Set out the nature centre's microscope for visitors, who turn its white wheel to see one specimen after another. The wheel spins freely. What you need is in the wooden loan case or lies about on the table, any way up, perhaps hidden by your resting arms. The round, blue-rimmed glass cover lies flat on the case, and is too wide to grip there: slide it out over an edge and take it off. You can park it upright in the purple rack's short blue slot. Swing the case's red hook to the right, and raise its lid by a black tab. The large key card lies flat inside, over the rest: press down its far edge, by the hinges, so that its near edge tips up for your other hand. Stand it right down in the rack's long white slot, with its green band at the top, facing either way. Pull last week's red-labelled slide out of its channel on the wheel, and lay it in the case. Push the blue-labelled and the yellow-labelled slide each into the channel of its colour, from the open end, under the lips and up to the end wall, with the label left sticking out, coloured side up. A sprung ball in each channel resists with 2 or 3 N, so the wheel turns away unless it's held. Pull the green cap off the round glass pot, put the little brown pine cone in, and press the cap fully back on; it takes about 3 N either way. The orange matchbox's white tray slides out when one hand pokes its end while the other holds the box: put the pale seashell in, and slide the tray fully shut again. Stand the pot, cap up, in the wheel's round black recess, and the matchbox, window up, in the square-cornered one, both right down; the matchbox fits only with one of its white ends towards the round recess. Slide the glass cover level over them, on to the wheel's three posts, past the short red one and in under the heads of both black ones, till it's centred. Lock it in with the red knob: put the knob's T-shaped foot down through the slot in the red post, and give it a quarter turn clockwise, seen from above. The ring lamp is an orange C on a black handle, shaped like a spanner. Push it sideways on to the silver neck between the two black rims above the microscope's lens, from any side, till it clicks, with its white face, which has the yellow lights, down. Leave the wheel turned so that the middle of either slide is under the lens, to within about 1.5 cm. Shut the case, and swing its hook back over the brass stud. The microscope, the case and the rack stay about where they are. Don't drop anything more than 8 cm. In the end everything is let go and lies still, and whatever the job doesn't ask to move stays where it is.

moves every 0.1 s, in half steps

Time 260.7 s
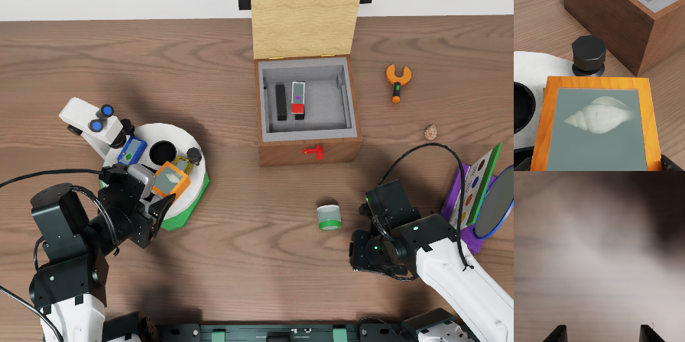C570 R546718284478597502597522486030 L456680309549552570583497445050

L399536538502466502500
L416548529500470500500
L448536519500482500500
L469528509500490500500
L481514505502494500500
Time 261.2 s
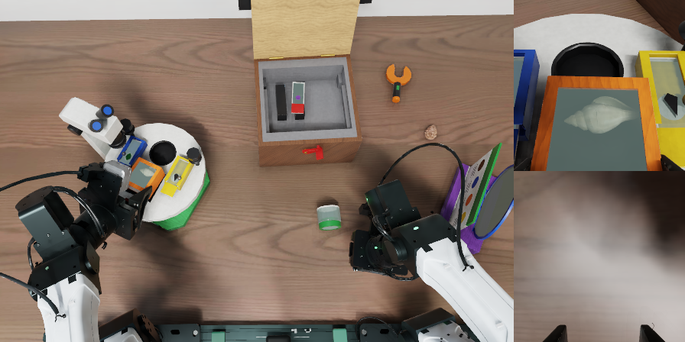C570 R546718284478597502597522486030 L443689315536552577591497459050

L485508505
L487500504
L487496504
L487494504
L487494504
L487494504
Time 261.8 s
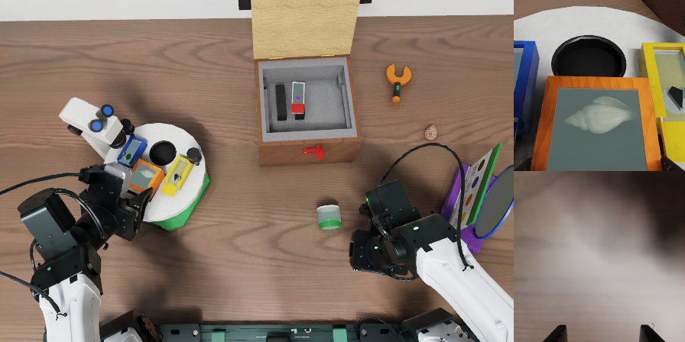C570 R546718284478597502597522486030 L443691314536552577591497460050

L485494505
L489494504
L494494503
L499492504
L498494502
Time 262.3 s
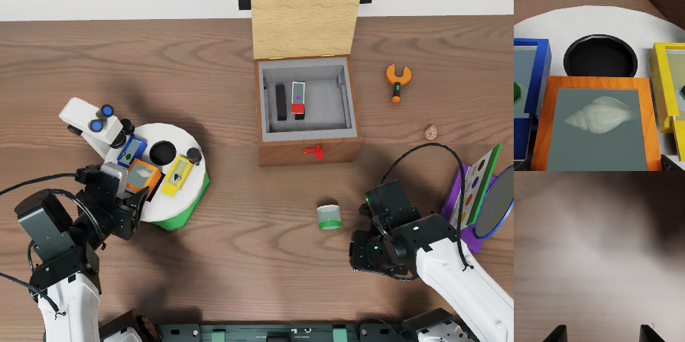C570 R546718284478597502597522486030 L441691315534552578592498461050

L498494502
L500494502
L500494502
L500494502
L500494502
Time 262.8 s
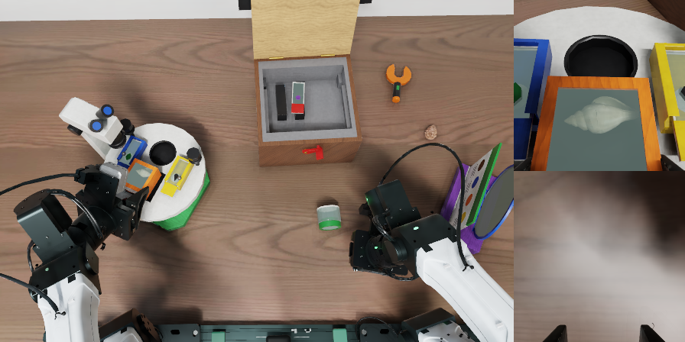C570 R546718284478597502597522486030 L441691315534552578592497461050

L500494502
L498496502
L498496502
L498496502
L498496502
L503486504503500506500
L509480503504500510500
L508486499502500510500
L507498495497498509500
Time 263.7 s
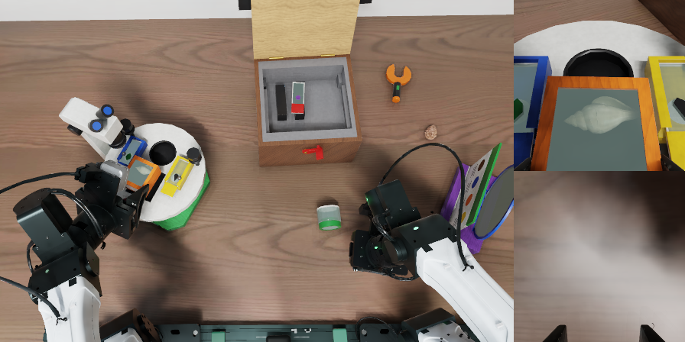C570 R546718284478597502597522486030 L442688315534551579592500460050

L501516496493496505500
L500522498492496503500
L496522499492496501500
L493522497494496501500
L495518497494496503500
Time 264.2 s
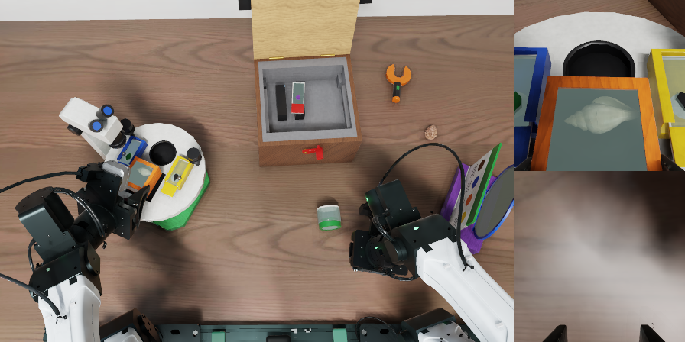C570 R546718284478597502597522486030 L442689315533553578592500461050

L497516496
L499516496
L497516496
L497516496
L497516496
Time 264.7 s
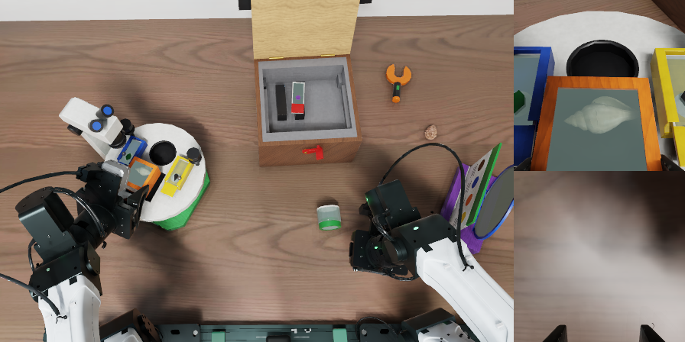C570 R546718284478597502597522486030 L441690315532553579592501462050

L499514496
L501514494
L503512495
L505510495
L506506497
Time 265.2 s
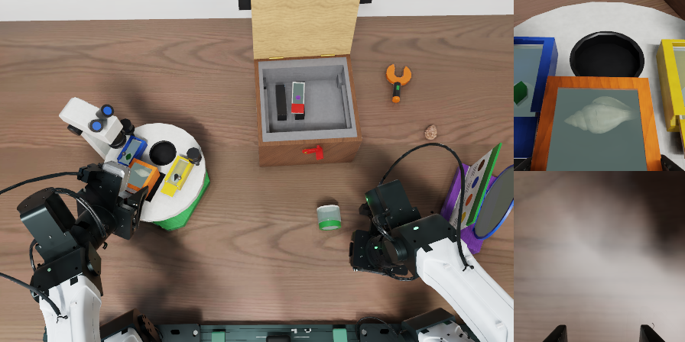C570 R546718284478597502597522486030 L441691315531554578593501463050

L504504497
hold
hold
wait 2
L500492498506500497500
L497486496510498496500
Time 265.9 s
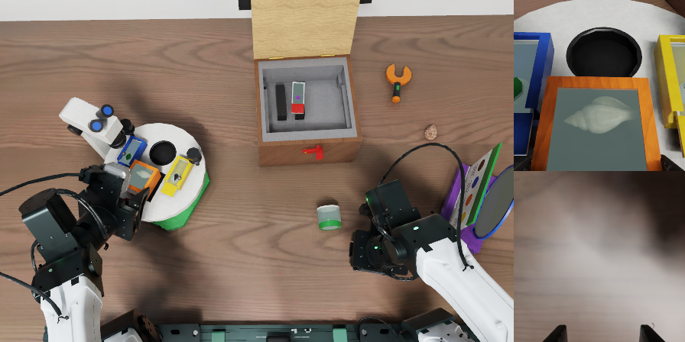C570 R546718284478597502597522486030 L441691314531554578593501463050

L499484494511500494500
L501486494513502492500
L501498496507502491500
L504508497501502492500
L504506499501502494500
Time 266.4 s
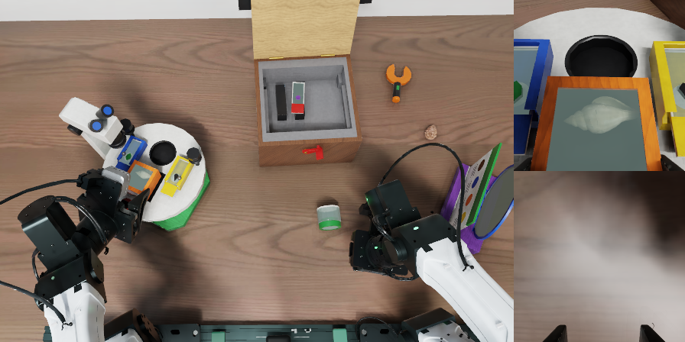C570 R546718284478597502597522486030 L441691314532550581593501463050

L504504499
L506500499
L504500499
hold
hold
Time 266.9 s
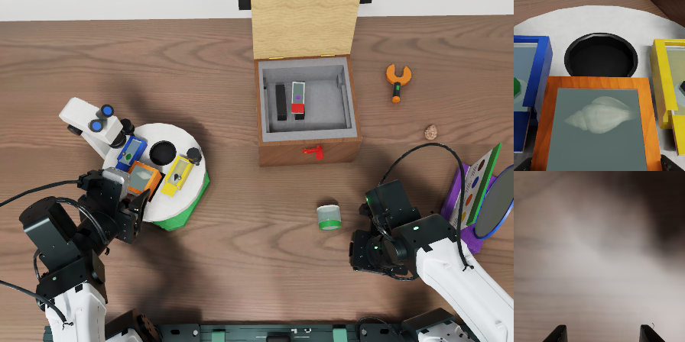C570 R546718284478597502597522486030 L441692314532550581593500463050

L501496504498504498500
L502492510496506501500
L503500506496504501500
L503506504498504500500
L502512502
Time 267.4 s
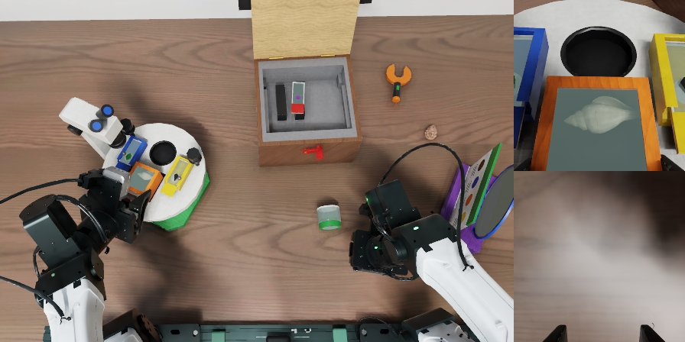C570 R546718284478597502597522486030 L442693314533551579593498463050

L500516502502502500500
L502520498
L501524496502500498500
L499520496
L501516494500500498500
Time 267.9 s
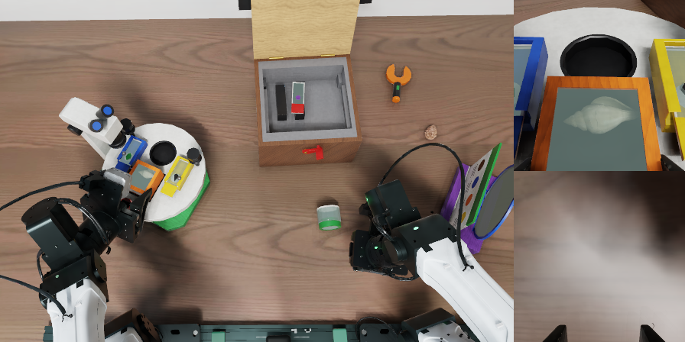C570 R546718284478597502597522486030 L442693315535547581592500461050

L499516494
L499514494
L499514494
L499514496
L499514496
L499514494
L499514496
L499512496
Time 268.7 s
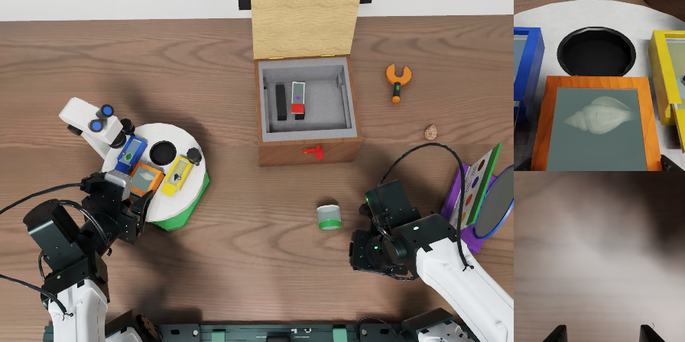C570 R546718284478597502597522486030 L442695314535547581592499461050

hold
hold
hold
L495492505500502502500
L488482512503506504500
L487480517505514505500
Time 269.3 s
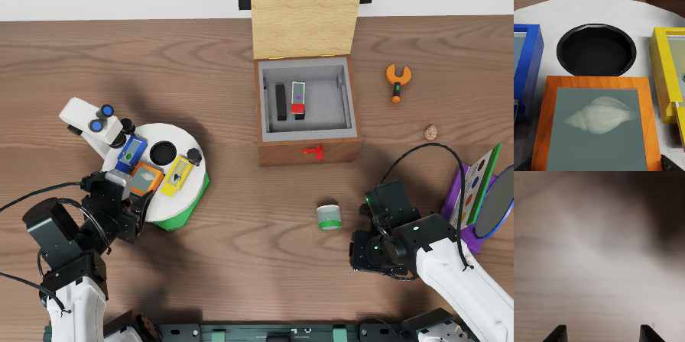C570 R546718284478597502597522486030 L442695315537548580591498459050

L482480515507522505500
L482480515507522505500
L484482515509522507500
L486482515510514508500
L488484512508508509500
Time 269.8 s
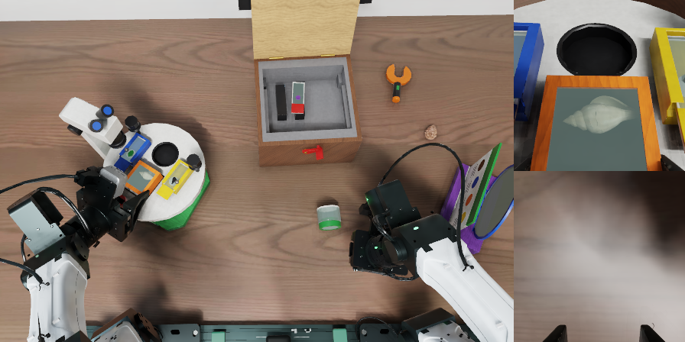C570 R546718284478597502597522486030 L440695315547548574585498448050

L490484510507502507500
L490482512505500503500
L490478512507500503514
L490472512509500505500
L490472512509498507521
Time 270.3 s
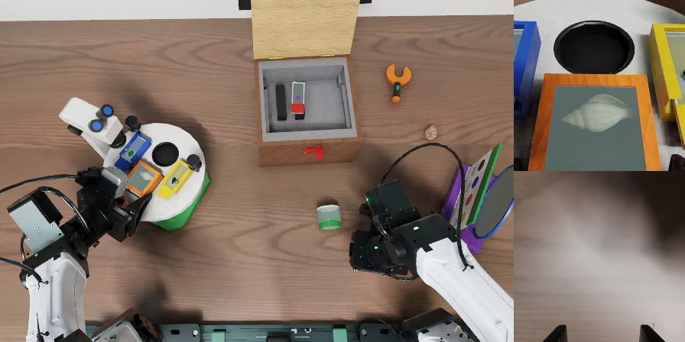C570 R546718284478597502597522486030 L441696315547549574585498447065

L490470512511498506513
L490472512511498506518
L490474512509500505512
L490466512511498506506
L490454512516498509500
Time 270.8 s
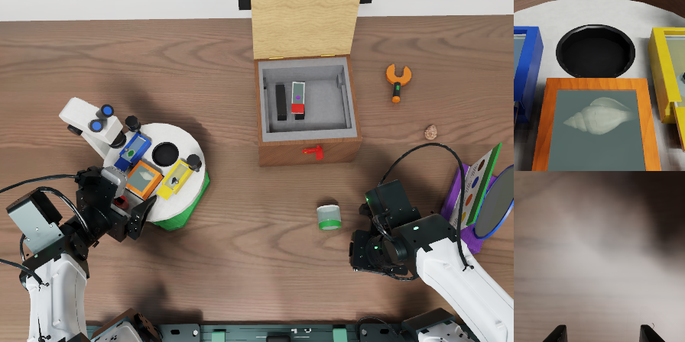C570 R546718284478597502597522486030 L440694315546548575585501447086

L488452502516498509500
L487458494514500508500
L480458477509500505500
L473450464509502505500
L472444466513506506500
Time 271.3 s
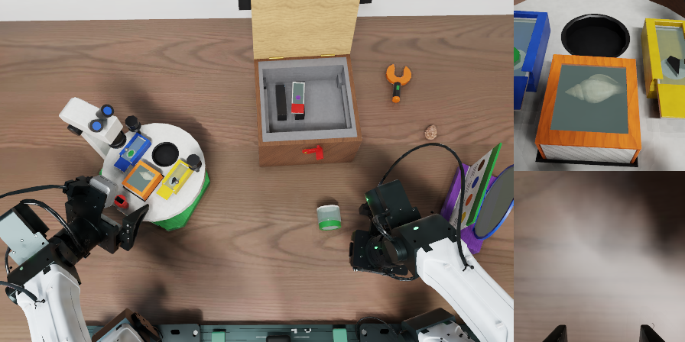C570 R546718284478597502597522486030 L437691308544550575587497451086

L473442474520508511500
L482450487522510512500
L487458496520510511500
L492466503518508509500
L493472507515506506500
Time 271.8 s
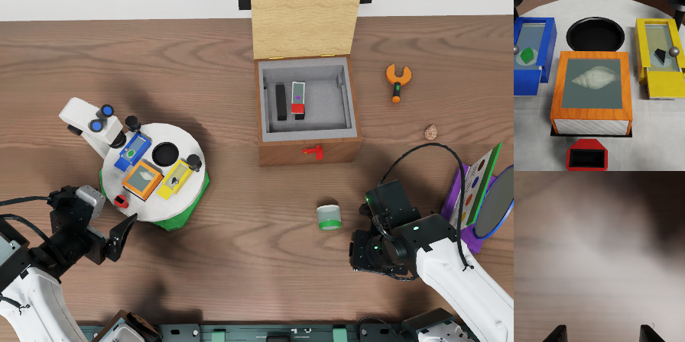C570 R546718284478597502597522486030 L435687304544549576586502449086

L495476509513504504500
L495476509511504502500
L495476509508502501500
L495476509508502501500
L497482507508502499500
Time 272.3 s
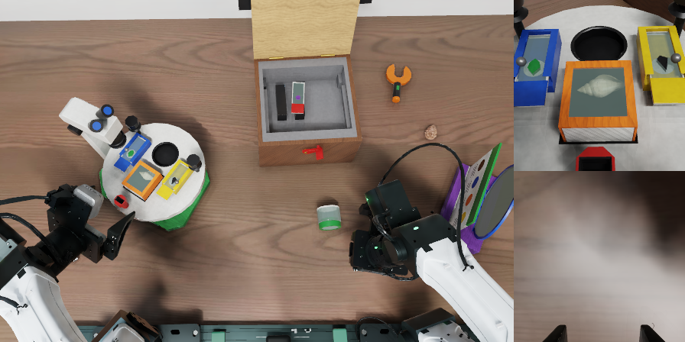C570 R546718284478597502597522486030 L434685305544547576585505448086

L501490504
L500496502
hold
hold
hold
